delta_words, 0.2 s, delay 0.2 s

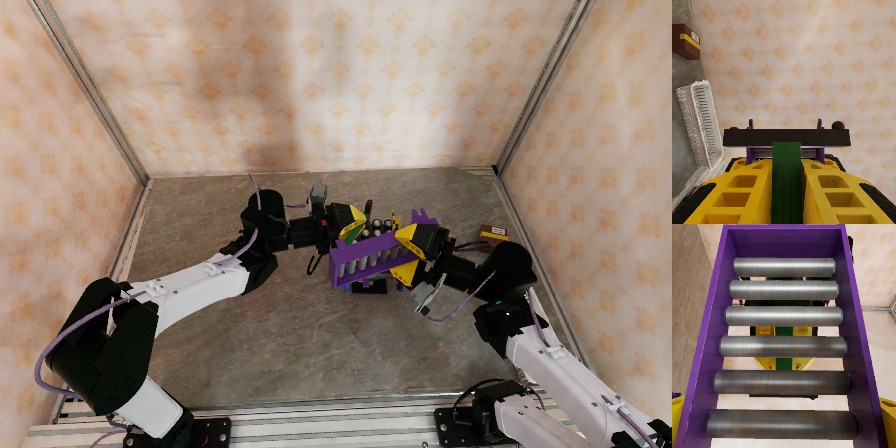R 121 538 371, -92 -5 39, 2 -100 -6, 88. L 54 533 432, 97 0 24, 2 -100 -6, 16. Camera 833, 1 78 62, 100 -2 0

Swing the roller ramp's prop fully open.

R left 9 up 12 away 17 cw 6 close 41 L left 28 up 13 away 32 ccw 14 tipright 2 close 16
